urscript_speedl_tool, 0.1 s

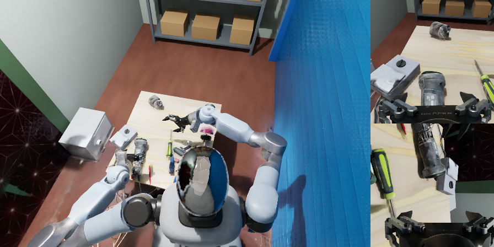R -135 1122 724, -79 59 16, -55 -81 21, 103. L -316 1153 581, 5 63 77, 100 0 -6, 103. Camera 1275, -2 83 55, 100 2 0

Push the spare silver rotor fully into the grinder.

halt
